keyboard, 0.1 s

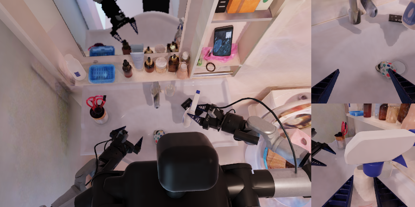R 166 1041 337, -88 24 40, 41 -1 91, 40. L -112 1169 258, 48 46 75, 84 0 -54, 102. Camera 1214, 0 94 34, 100 0 0

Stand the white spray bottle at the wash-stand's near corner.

R> a6 s1 x40 L> d3 r5 i2 l1
